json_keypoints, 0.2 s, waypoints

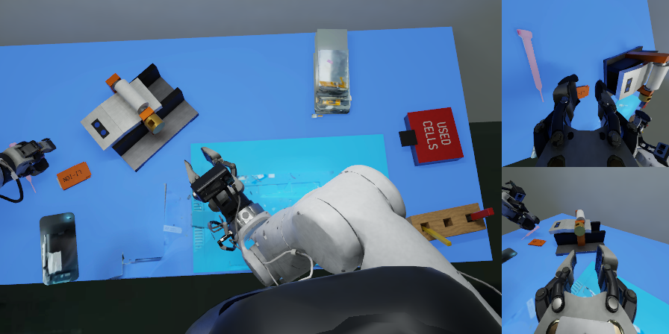R 459 86 108, 88 47 -6, 48 -88 0, 36. L 544 395 66, 45 -37 -81, 34 -77 54, 29. Camera 191 26 1005, 25 -5 -97, -19 -98 0
{"right": {"points": [353.5, 29.5, 114.4, 445.7, 110.9, 107.8, 472.1, 62.0, 107.8]}, "left": {"points": [489.3, 438.7, 163.7, 552.1, 375.7, 79.5, 535.5, 413.4, 53.2]}}

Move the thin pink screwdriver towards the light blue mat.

{"right": {"points": [353.8, 29.2, 114.4, 446.0, 110.6, 107.9, 472.3, 62.0, 107.9]}, "left": {"points": [495.2, 443.3, 170.5, 551.6, 393.0, 74.2, 534.5, 434.0, 54.9]}}
